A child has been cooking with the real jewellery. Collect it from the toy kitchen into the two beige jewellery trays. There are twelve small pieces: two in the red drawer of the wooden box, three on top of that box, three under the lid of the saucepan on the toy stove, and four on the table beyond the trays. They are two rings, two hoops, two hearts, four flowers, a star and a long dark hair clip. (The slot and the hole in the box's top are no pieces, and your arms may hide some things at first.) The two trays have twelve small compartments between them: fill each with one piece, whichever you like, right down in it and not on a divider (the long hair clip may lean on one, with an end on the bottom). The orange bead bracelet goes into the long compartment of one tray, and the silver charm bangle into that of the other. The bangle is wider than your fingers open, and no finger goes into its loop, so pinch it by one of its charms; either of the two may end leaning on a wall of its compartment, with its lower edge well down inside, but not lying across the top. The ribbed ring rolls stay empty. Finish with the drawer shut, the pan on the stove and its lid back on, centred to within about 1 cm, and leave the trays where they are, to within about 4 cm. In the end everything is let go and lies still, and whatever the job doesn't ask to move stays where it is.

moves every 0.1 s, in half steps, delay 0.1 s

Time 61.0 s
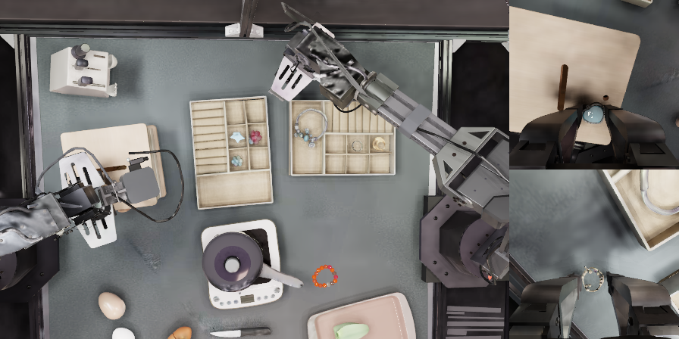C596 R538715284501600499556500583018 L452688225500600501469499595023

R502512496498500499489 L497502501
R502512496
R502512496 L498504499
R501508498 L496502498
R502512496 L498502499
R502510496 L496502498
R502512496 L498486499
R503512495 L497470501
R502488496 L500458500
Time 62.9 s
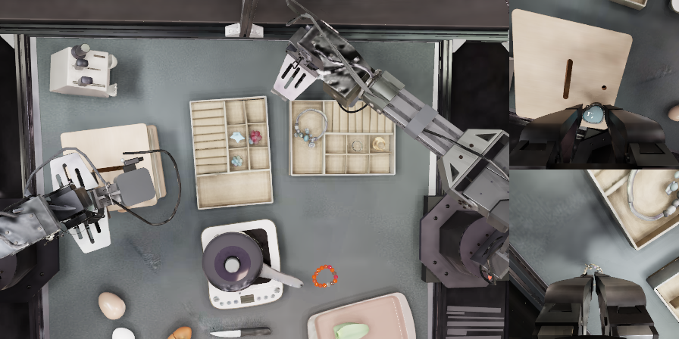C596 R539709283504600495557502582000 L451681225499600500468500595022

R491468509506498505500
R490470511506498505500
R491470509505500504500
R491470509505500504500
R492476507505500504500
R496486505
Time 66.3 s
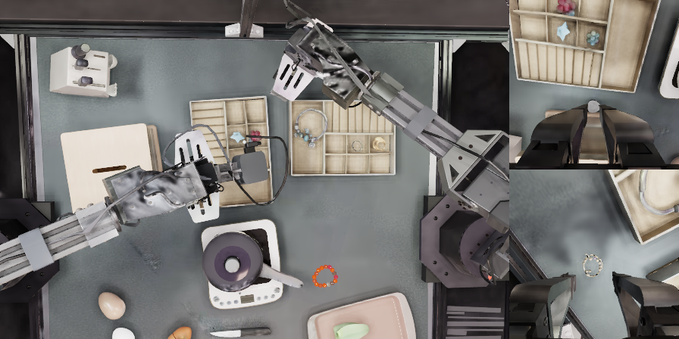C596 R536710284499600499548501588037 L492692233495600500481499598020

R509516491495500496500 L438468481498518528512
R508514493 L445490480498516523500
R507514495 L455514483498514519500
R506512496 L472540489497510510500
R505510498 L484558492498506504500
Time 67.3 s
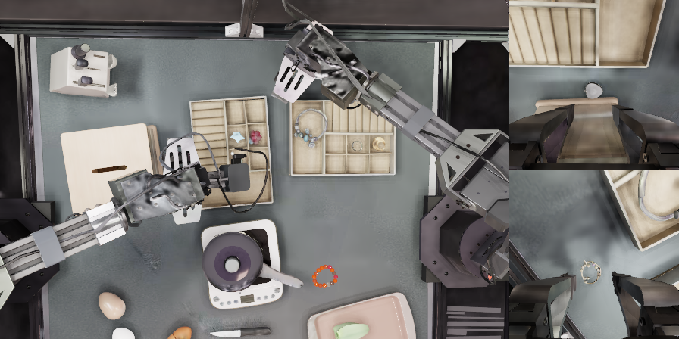C596 R537712283501600498548502588037 L481702230479598499492499600042

R501510503 L491532496
R499510502 L491526496
R502510501 L491522496
R500508500 L489514495
R502510501 L489508495
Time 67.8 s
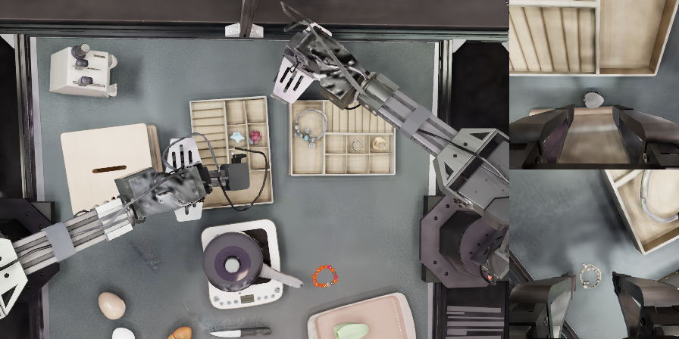C596 R537714283501600497548502588038 L482708230480598499493499600042

R502510501 L489506495
R502510501 L489506495
R502510501 L489506495
R503512499 L491504496
R502512501 L495502497
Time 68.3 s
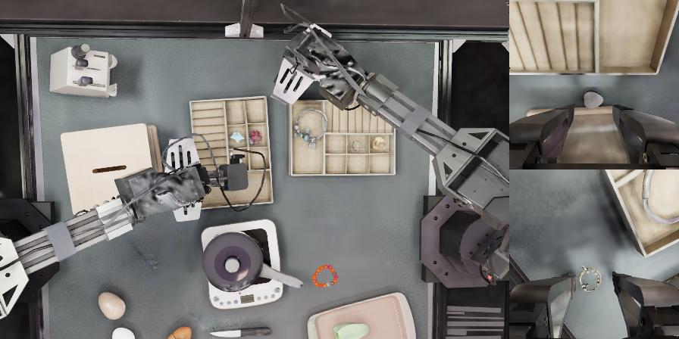C596 R537715283501600498548502588038 L481709230479598499493499600042

R502510501
R503508499
R503508499
R503510499
R503510499
R503508499
R504510500
R503510499
R504510502
R502508501
R503508499
R504510500
R503510499
R503508499
R503508499500500500462 L498510499
R503510499500500500462 L498520499501498503500
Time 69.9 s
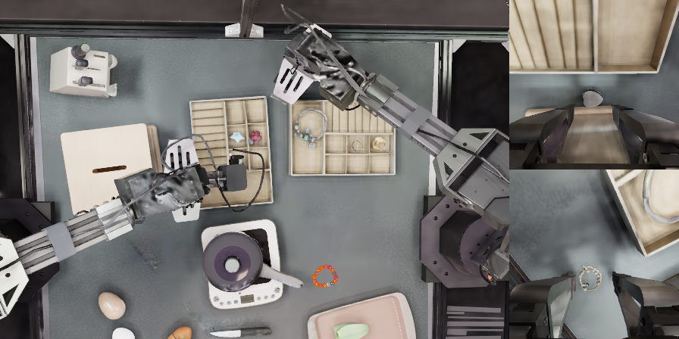C596 R537715283501600498548501588031 L480709230478598499493499600042

R501510494498500499476 L498530499
R499510493498498499479 L496536498
R499508493498500499479 L494534499
R499508493498500499479 L495530497
R499508493 L496520498
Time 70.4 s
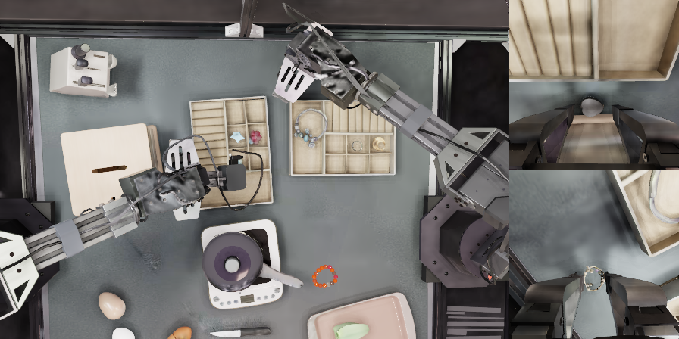C596 R538715284501600499548501588021 L480714230478597499493499600042

R499510493 L498512499
R499508493 L498508499498498504460
R499510493 L498506499499498502460
R499508493 L500504500499498502472
R499508493 L500504500499498502475
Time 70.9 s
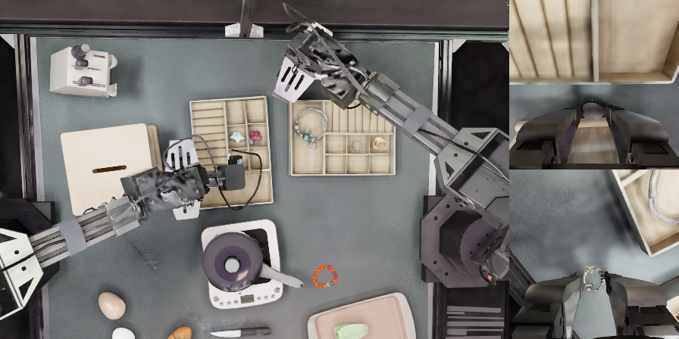C596 R538715284501600499548501588021 L480715229477597499493499600026

R499508493 L500504500499498502475
R499508493 L500504500500498500475
R499484493 L500504500
R498458495 L500504500
R497440496498500499481 L500504500
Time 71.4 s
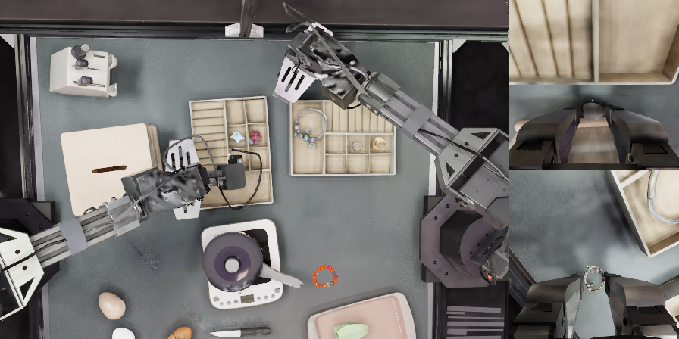C596 R538714283502600498548501588010 L480715229477597499492499600026

R489422504
R486430506505500504500
R500500500500500500500 L500500500
R500500500 L500500500
hold
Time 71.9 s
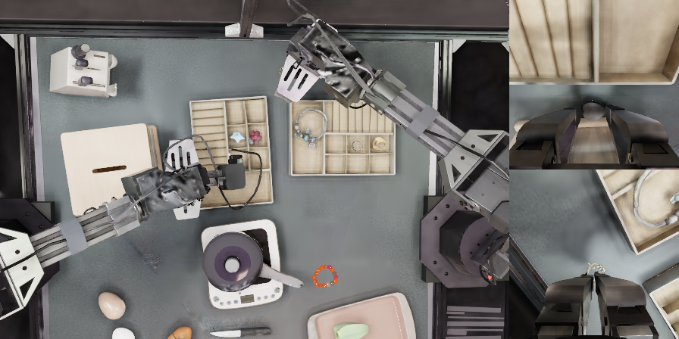C596 R539708282504600495548502588000 L480715229477597499492499600026

R500492500
R496492503
R496492503
R496492503 L503476499
R496492503 L508450502
R496492503 L530436508
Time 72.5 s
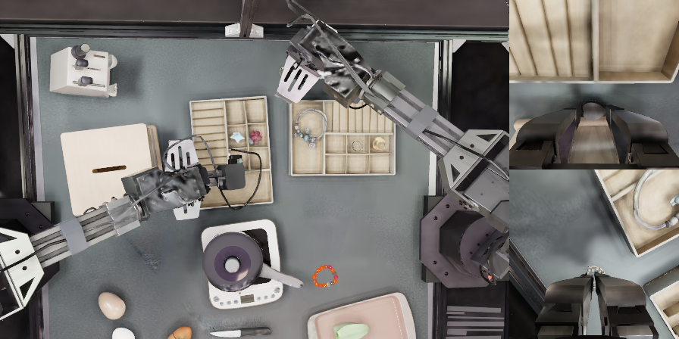C596 R539709282504600495548503587000 L479714229475597499492499600026

R496494503 L553428514502502492490
R496494503 L574444516503502490490
R496494503 L583464516503502490490
R498494504 L582480513502502492490
R497494501 L584484514502502492490
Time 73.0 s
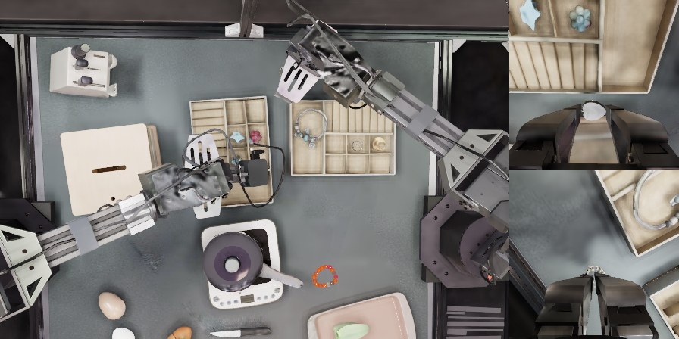C596 R539709282504600495548503587000 L489705232478597499492499600026

R499496502 L588482516502502492490
R499496502 L583482516502502492490
R499496502 L583480516502502492490
R499496502 L588478516500502491490
L586476515500502491490
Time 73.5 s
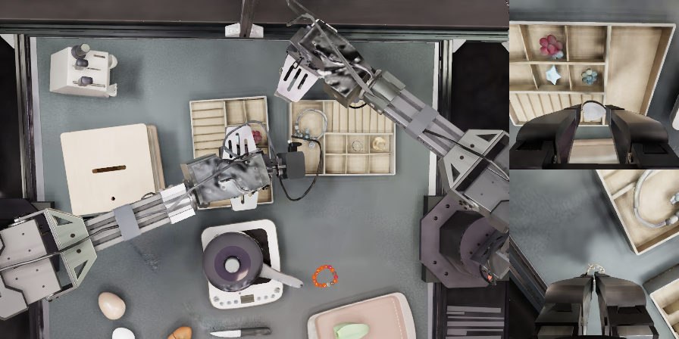C596 R539709282504600495548502588000 L508704235482598499492499600026

L586482515501502489490
L587486513503502490490
L569486509503502490490
L535504501501502494490
L510520498501502494490
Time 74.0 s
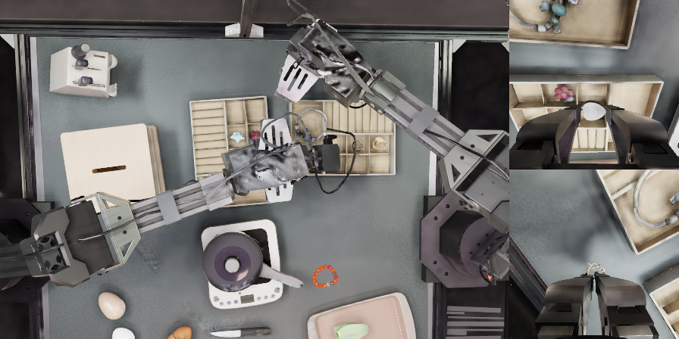C596 R539708282504600495548502588000 L523706238484599499492500600026

L504516500503500495490
hold
L504490500
L503486499
L503486499
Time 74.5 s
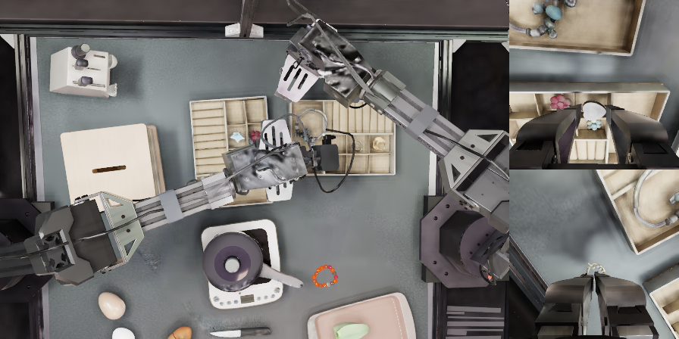C596 R539708282504600495548502588000 L524710238486599499492500600026

L503486499
L504494502
L504504502
L504512502
L504516502
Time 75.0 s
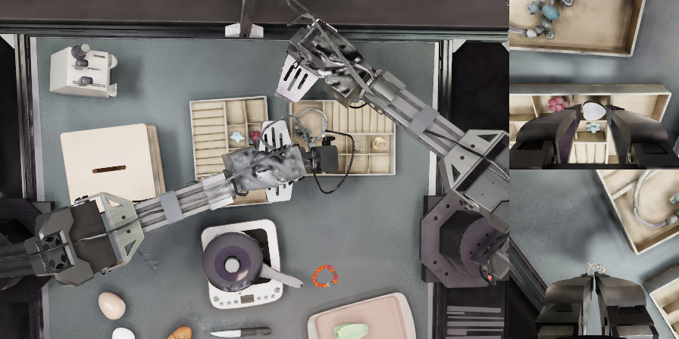C596 R539708282504600495548502588000 L524711238486599499492500600026

L502512501
L500510500
L498508499499500502514
L498506499499500502505
L498508499
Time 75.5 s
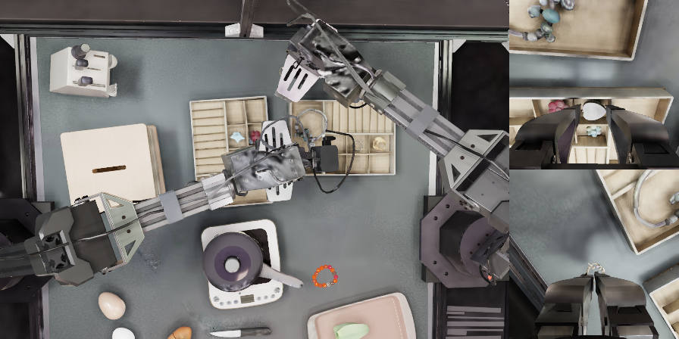C596 R539708282504600495548502588000 L524712238488599500492499600030

L498506499
hold
hold
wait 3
L498474499
L495450497
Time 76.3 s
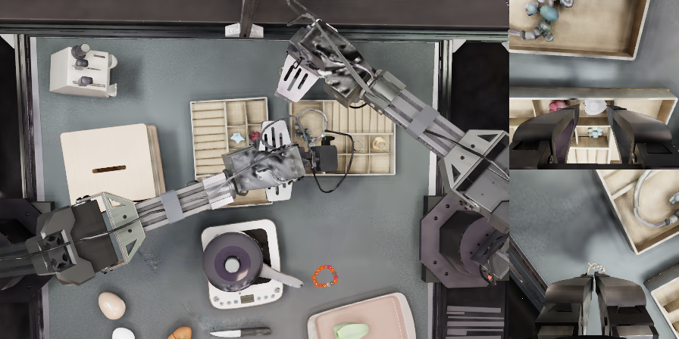C596 R539708282504600495548502588000 L524712238487599500492499600030

R490492502504508502536 L483442494502514501513
R483484503507514503536 L477434489504528500513
R479488501507514503526 L458438482506538501507
R478500496507512503506 L444444473505542503500
R486520493505506503500 L438446472505542504500
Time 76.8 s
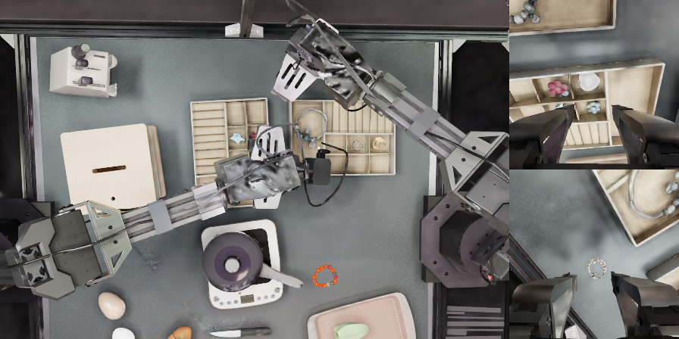C596 R538707283502600498555500584035 L517705235482598502509499600042

R495534491 L433448474505542504500
R501532489 L433452474506542505500
R501522489 L433452474506544505500
R501518489 L433454474506544505500
R503518488 L431456473505544504500
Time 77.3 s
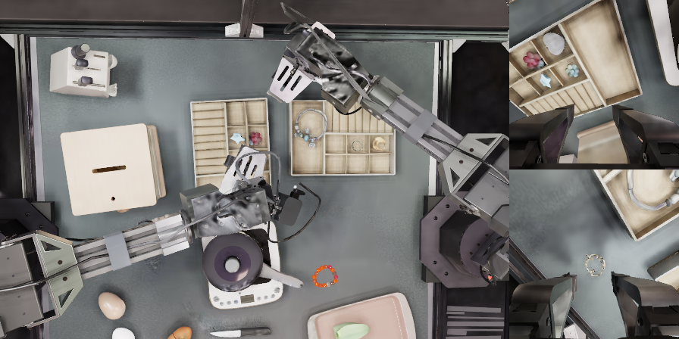C596 R536709284500600501556499583035 L503697229478597511540498592042

R502516487 L431458473504542506500
R502514492 L430460475505542507500
R501520494 L436466476505542507500
R502530496 L442470478505544507500
R502526496 L436474476505544507500
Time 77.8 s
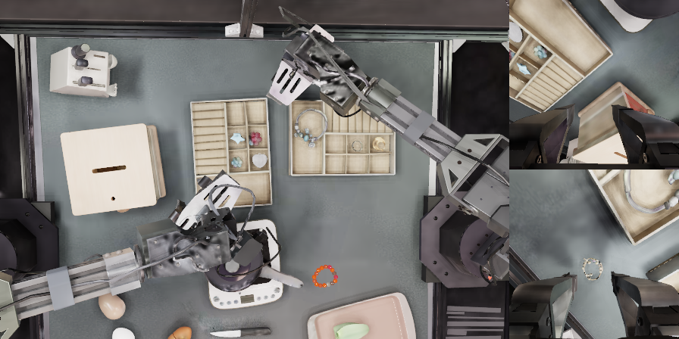C596 R536711283501600501556499583035 L489689223478595521568499574042

R502520496 L427476476506542505500
R503512499 L448482484505528504500
R504512497 L449490482505528503500
R504514497 L439496479506534505500
R504512497 L430498475509542504500
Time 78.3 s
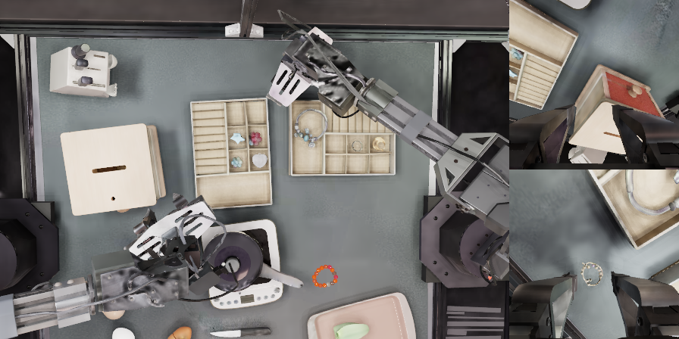C596 R536713282501600500556499583035 L476685218482594530584499554042

R504514497 L430502475509544504500
R504512497 L432508476509544504500
R503510499 L433512479511544505500
R503508499 L443530484509536504500
R501506498 L457542488506526505500
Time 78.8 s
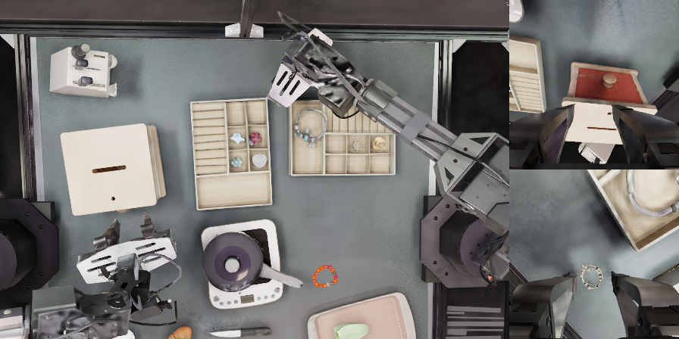C596 R537714282501600501556499583035 L462685211492591540597498524042

R503506499 L466548492505518504500
R501504498 L471540495505514504500
R501504498 L483536498503508504500
L488532501
L492532503
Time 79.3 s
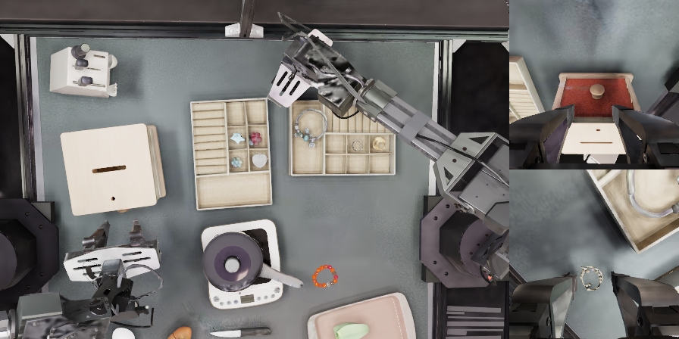C596 R537715282501600500556499583035 L457691210496590543599498513042

L492530503
L493528501
L492528503
L492526503
L492522503
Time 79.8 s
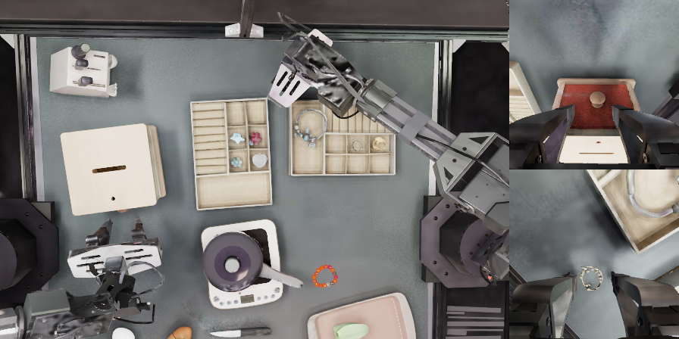C596 R537715282501600500556499583035 L457695209496590543599498513042

L492516503
L492512503
L492512503
L492512503
L491512505
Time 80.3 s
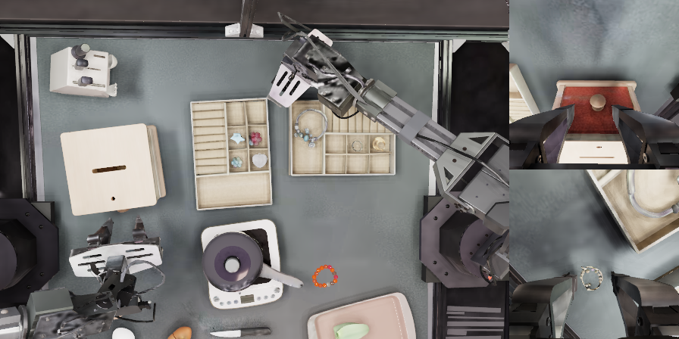C596 R537715282501600500556499583035 L457697209496590543599498513042

L495508502
L495504502
hold
hold
hold
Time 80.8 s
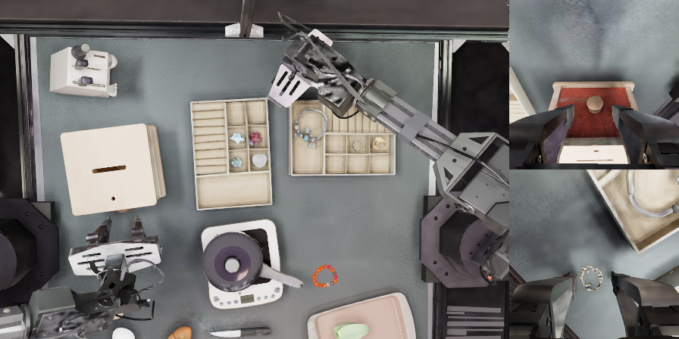C596 R537715282501600500556499583035 L456698210495590543599500512042

hold
R501504498 L498512508
R500504500497500501500 L498522519
R503506499 L498528523
R501506498 L496530527
R502504501 L496520518
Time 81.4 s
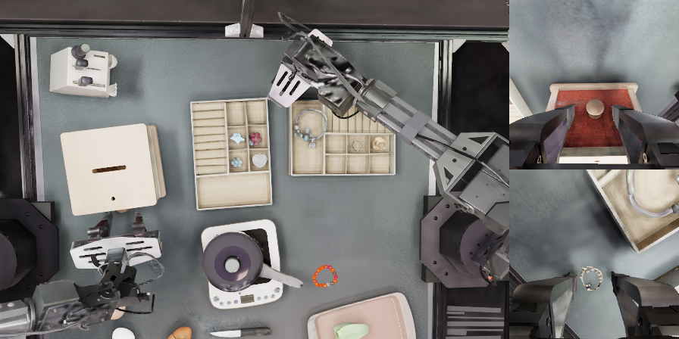C596 R537715282501600500556499583035 L456702212495590543599500512042

R502504501 L499510511
R500504500 L500502504500500500460
R502506501 L498500504500498500460
R502506501 L498500504500498500473
L498500504500498500479
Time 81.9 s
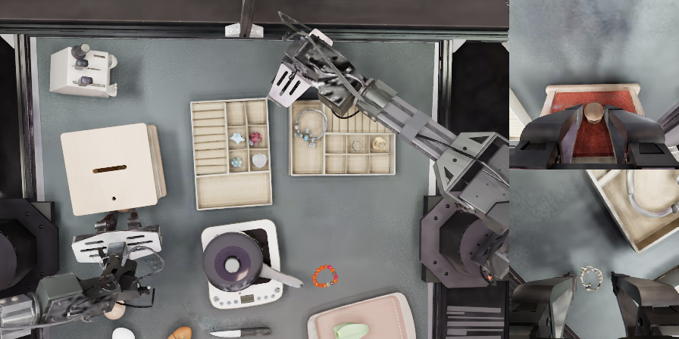C596 R537715282501600500556500583035 L456704213495590543599500512022

R502506501 L498500504500498500479
R502506501 L500498504500498500479
R502506501 L498500504
R502504501
R502506501
R502504501
R502506501 L502500483
R502504501 L503500461
R502504501 L506500441
R502504501 L511500427
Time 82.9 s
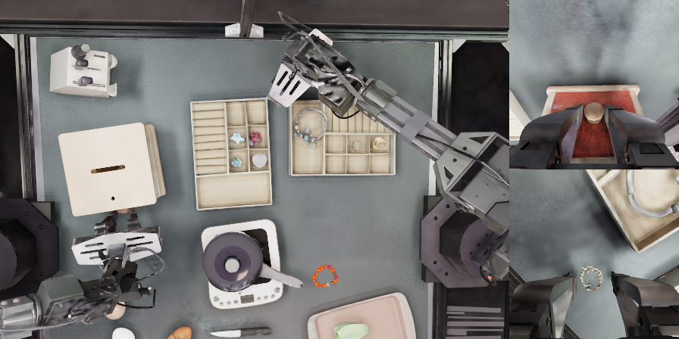C596 R537715282501600500556500583035 L456704212494590544599500513022

R502504501 L510498425
R502504501 L510498425
R502506501 L510500425
R502504501 L511498423
R502506501 L509500427
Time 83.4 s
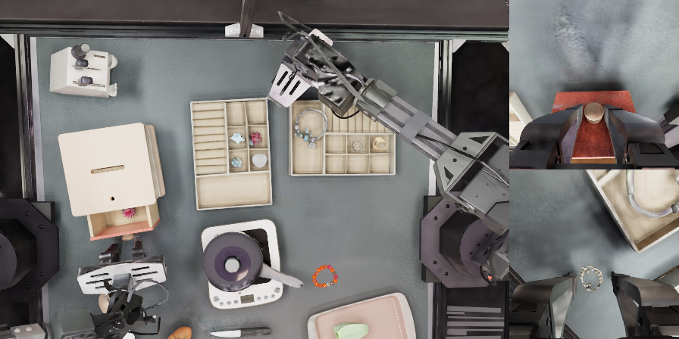C596 R537715282501600500556500583035 L457704198494590544599500513022

R502506501 L508498428
R502506501 L504498451
R502506501 L502498468
R502506501 L501500480498502499521
R502506501 L499500484498502499521
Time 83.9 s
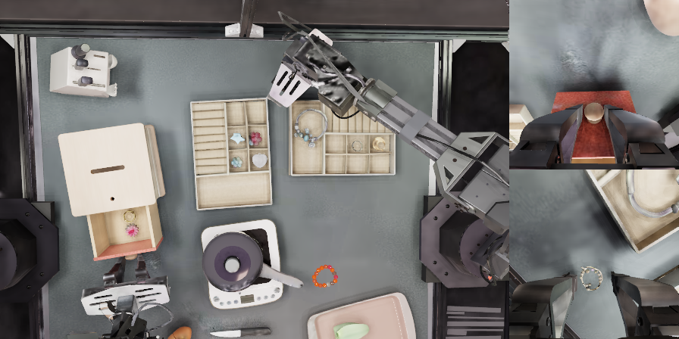C596 R537715282501600500556500583035 L458704190494590544599500514023

R502506501 L499500484498504499518
R502506501 L503498484
R502506501 L503498488
R502506501 L503498495
R502506501 L504498495
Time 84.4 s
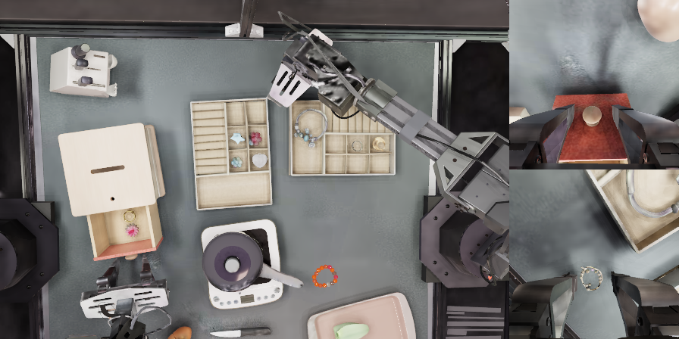C596 R537715282501600500556500583035 L458704188494590544599500513042

R502506501 L504498497
R502506501
R502506501 L503480490
R502506501 L503462479
R502506501 L502438481
L501424489
L499438497
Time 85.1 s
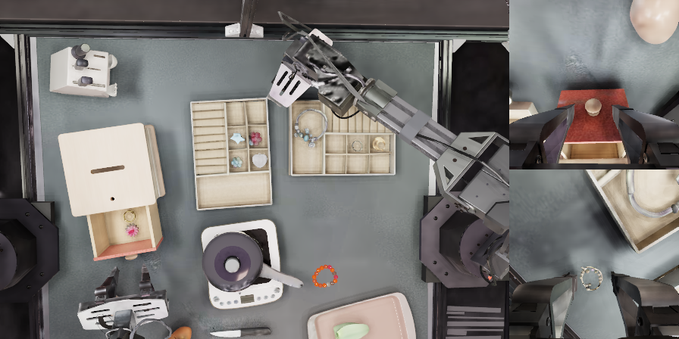C596 R537715282501600500556500583035 L459697186495590544599500512042

L491448505489500499500
R502506501 L487454509483500498500
R502506501 L488460512481498498500
R502506501 L486472515481498498500
R502506501 L483480516480498499500
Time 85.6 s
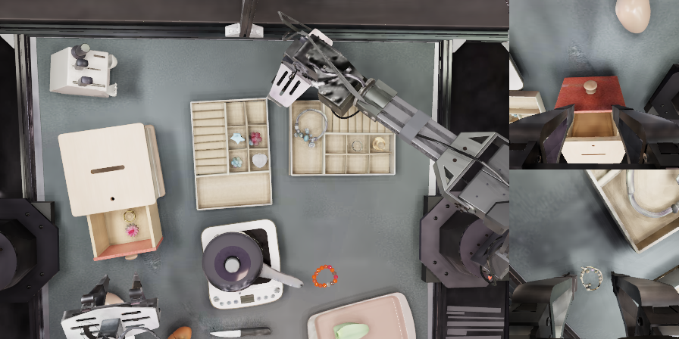C596 R537715282501600500556500583035 L457686186497594535599499511042

R502504501 L481486515482498500500
R502506501 L482490514484498501500
R502504501 L487494509488498501500
R502504501 L487496509491498500500
R502504501 L486496511490500502500
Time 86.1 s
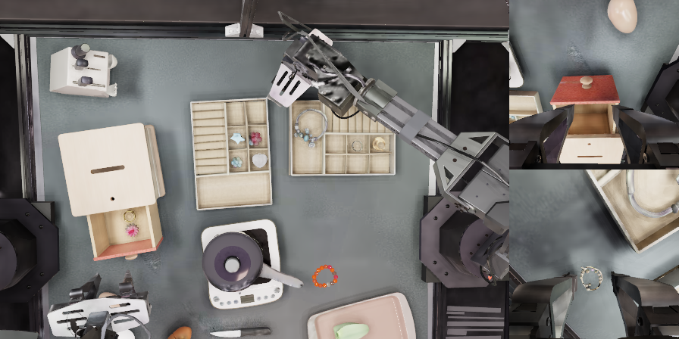C596 R537715282501600500556500583035 L455682187499597524599499512042

R502504501 L488494512488500501500
R502504501 L488498512490498502500
R500504500 L489502508495498502500
R502504501 L493504505
R502504501 L494508504
